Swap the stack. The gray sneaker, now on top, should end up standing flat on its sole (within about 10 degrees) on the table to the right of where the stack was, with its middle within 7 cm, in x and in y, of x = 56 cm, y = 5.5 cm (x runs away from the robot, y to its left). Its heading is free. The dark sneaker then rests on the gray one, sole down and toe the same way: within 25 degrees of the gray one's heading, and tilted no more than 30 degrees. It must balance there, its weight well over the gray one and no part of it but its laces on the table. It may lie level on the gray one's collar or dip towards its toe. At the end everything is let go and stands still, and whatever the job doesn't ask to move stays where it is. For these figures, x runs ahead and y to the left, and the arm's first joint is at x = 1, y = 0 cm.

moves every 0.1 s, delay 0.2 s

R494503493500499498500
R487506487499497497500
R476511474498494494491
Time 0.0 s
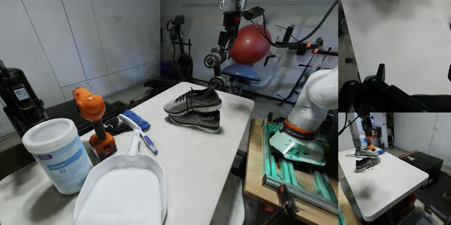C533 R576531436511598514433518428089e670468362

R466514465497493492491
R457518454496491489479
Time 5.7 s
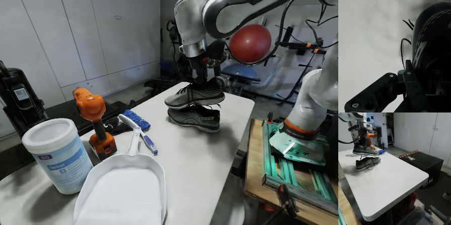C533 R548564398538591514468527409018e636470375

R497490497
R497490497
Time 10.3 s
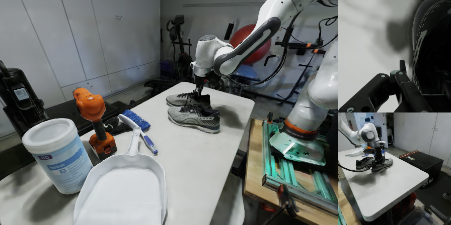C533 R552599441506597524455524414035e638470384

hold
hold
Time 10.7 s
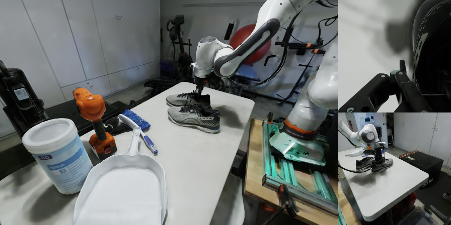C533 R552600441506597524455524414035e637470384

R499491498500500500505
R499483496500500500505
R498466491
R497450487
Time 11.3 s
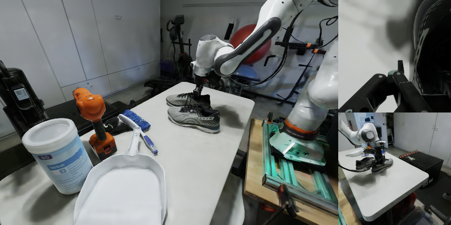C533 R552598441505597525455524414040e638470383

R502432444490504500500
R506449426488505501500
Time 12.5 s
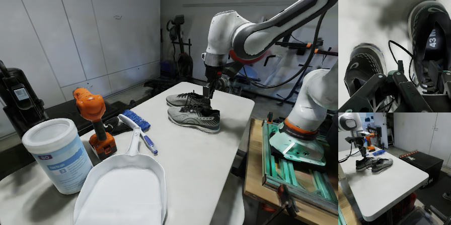C533 R555580398504600506442507419040e658467366

R501498488
R501497488
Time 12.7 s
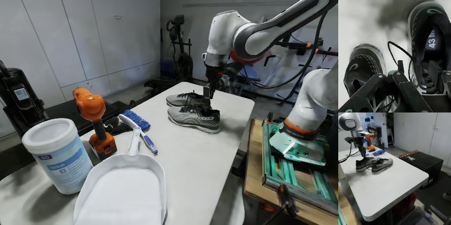C533 R555580398504600506442507419040e659467366

R501497489
R501498492
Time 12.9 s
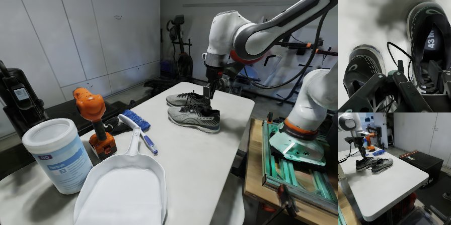C533 R555580397503600505441506419040e659467366

R501499496
hold
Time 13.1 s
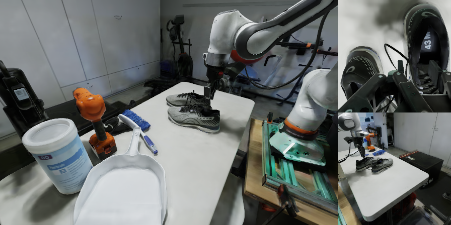C533 R555579395503600504441505420040e660467365

hold
hold
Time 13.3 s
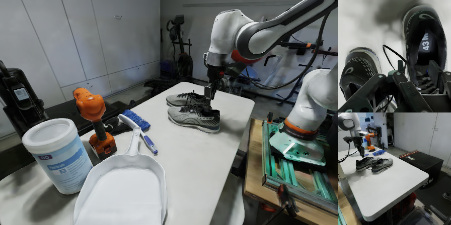C533 R555579394502600504441504419040e661467365

hold
R499509500
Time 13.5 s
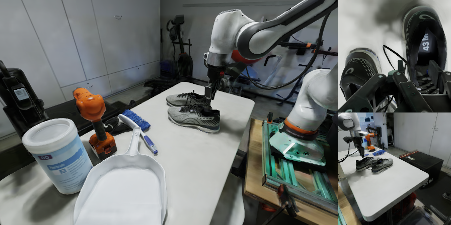C533 R555579394502600504441504420040e661467365

R499518499
R499532499
R499543499
R499546500
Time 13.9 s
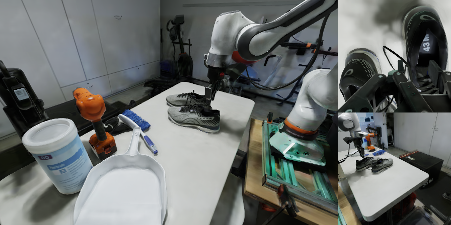C533 R556581394502600504441504419040e661467365

R498544502
R498538503
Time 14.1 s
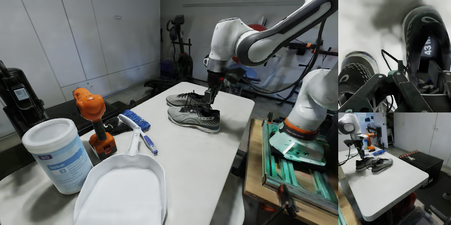C533 R556587394501600504441504419040e658467366

R497532505
R497525505
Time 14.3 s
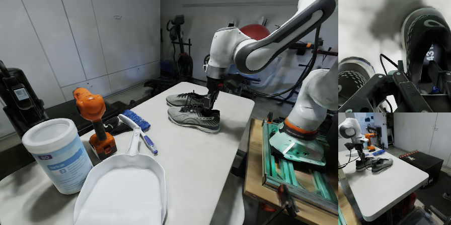C533 R556592393501600503441503420040e656467367

R497521506
R498514506
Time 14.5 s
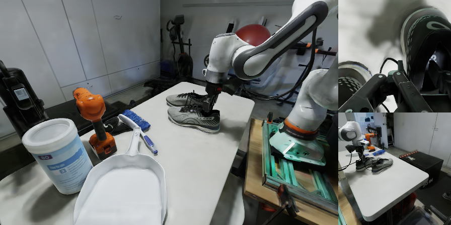C533 R556597393501600502440503420040e652467369

R498509506
R498506506502499499460
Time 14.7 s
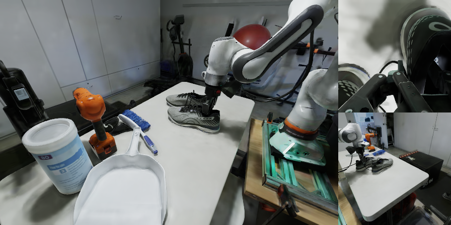C533 R556600393502600502440502420040e650467370

R498504506502499499460
R498504506502499499463
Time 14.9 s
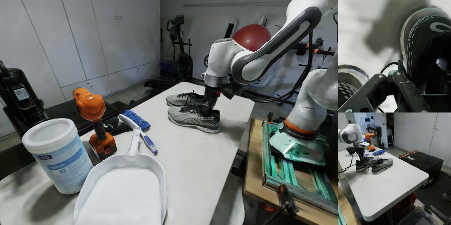C533 R556601393502600502440502420040e649467370

R497503504501500499473
R497503503500499499477
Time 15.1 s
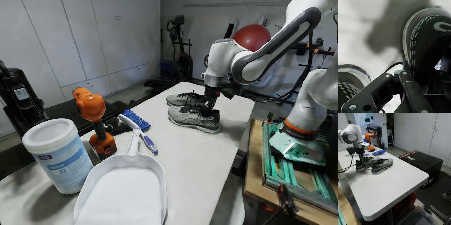C533 R556601394502600502440503420027e649467370

R497503503500499499477
R497503503500499499477
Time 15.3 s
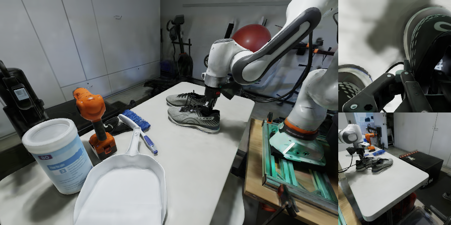C533 R556601394502600503440504420023e649467370

R497503503
R497499503
R497495503
R497485503
R497475503
R497459502
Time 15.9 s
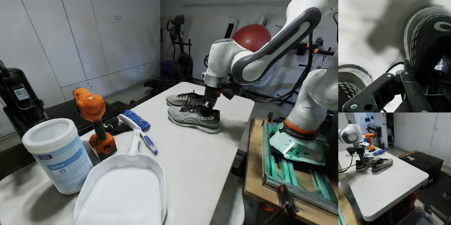C533 R556601394502600503440504420023e649467370

R498445502
R499432501
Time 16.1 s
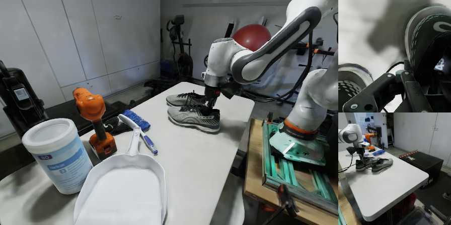C533 R556600394503600503440504420022e650467370

R500425500
R501428499
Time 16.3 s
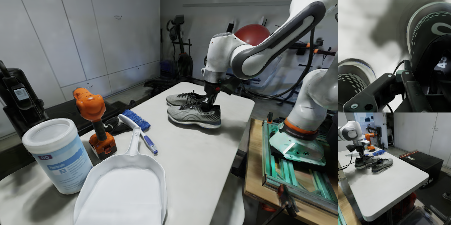C533 R555594395503600504440505420021e652467369

R502434499
R503447499497498501490
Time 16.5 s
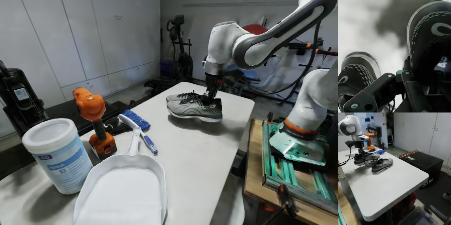C533 R555585395503600505439506421021e657467366

R503457498497498500490
R503470498496498500490
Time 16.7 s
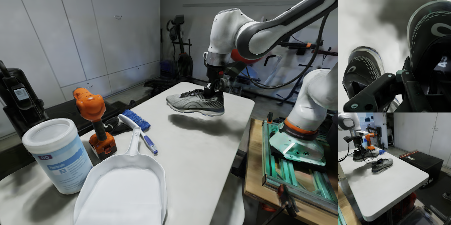C533 R555579395503600506439507421021e660467365

R502479497496498500490
R501485497496498500490
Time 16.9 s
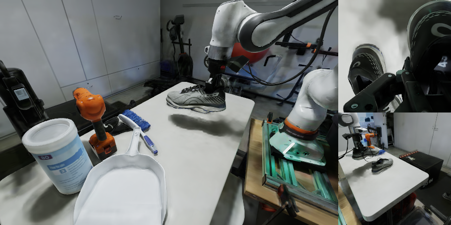C533 R555572395503600507439507421021e663467363

R501487497496498500490
R501488497496498500490
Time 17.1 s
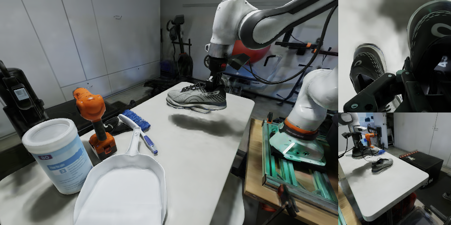C533 R555571395503600506439507421021e664467363

R501488497496498500490
R500488498497498500490
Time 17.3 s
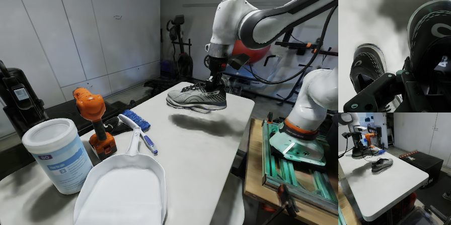C533 R555571395503600506439506421021e664467363

R500491498
R500495498
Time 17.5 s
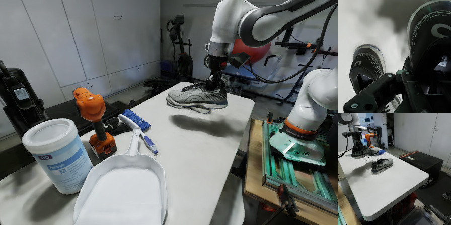C533 R556570395503600504440505420021e664467363

R500499497
R501501498
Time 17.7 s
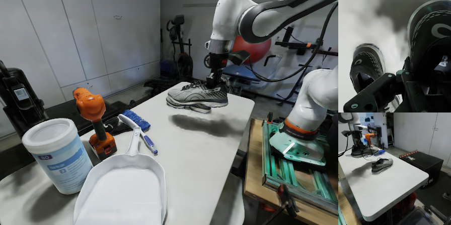C533 R555568395503600503441504420021e665467363

R501502499
R500502500
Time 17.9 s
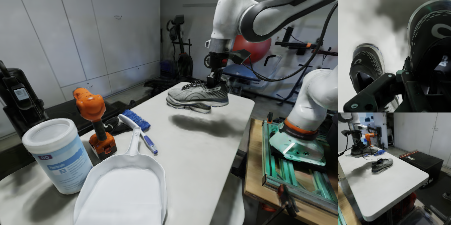C533 R555567395503600503441504419021e665467363

R500502501
R500502501
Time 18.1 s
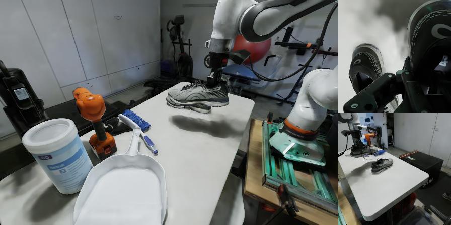C533 R556567394503600503441504419021e665467363

R500502500
R500502500
R500502500
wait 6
R500500507501500500490
R501499513502500500490
R503498527504499500490
R504497540506497500490
R506496556508496499490
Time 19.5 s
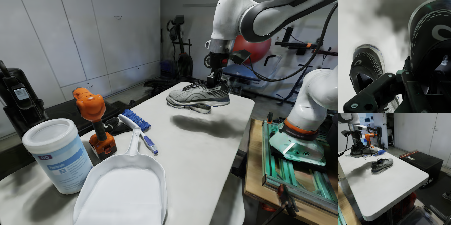C533 R556568395503600503441504420021e665467363

R507494568509495499490
R507493576510494499490
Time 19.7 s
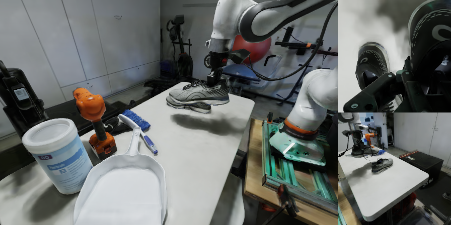C533 R557567400503600505441506419021e665467364

R506492580510493499490
R504494576510493499490
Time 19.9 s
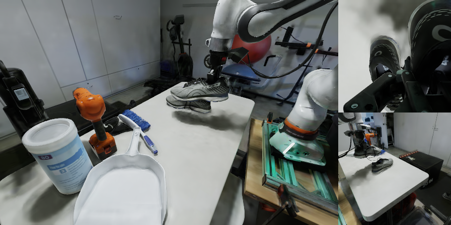C533 R559567409504600509442510419021e665467364

R503497571510494499490
R501508552508495499490
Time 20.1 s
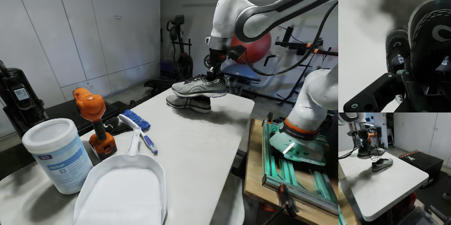C533 R560566417504599512444512418021e664467365

R499517537505495499490
R497521522504496499490
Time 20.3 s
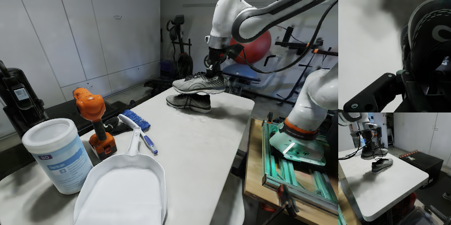C533 R562565427504599516445516418021e663467366

R497522514503497499490
R498519510503497499490
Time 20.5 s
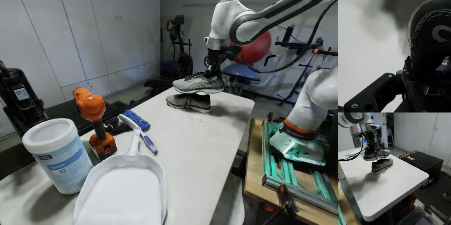C533 R562568433504598519446518418021e660467368

R499515509503498500490
R500509509503498500490
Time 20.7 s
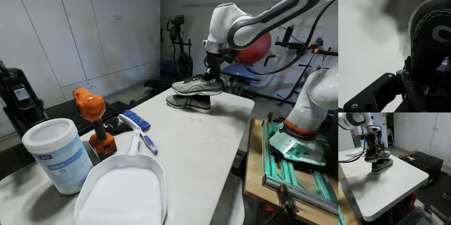C533 R561571434505598519447518417021e658467369

R500504508503499500490
R501501508503499500490
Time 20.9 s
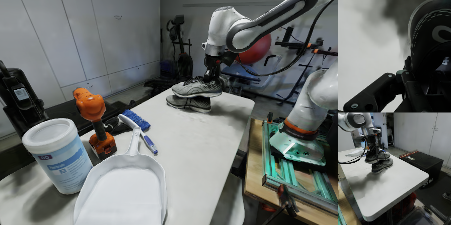C533 R561574434505598519448518417021e657466370

R501501508503499500490
R501501508503499500490
